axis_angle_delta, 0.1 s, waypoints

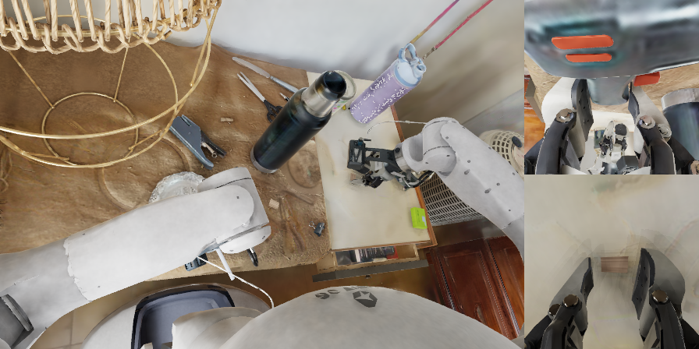R 407 -385 13, 7 21 -97, 94 -33 0, 35. L 283 -28 58, 11 -34 -93, 95 31 0, 31. Camera 148 195 705, 33 -38 -86, -13 -92 36

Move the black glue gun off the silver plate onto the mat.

right position: -0.2 0.0 0.9; rotation: -0.11 -0.91 0.41 0.3; gripper: 3.6
left position: 0.0 0.8 0.0; rotation: 0.00 0.34 -0.94 0.8; gripper: 0.0
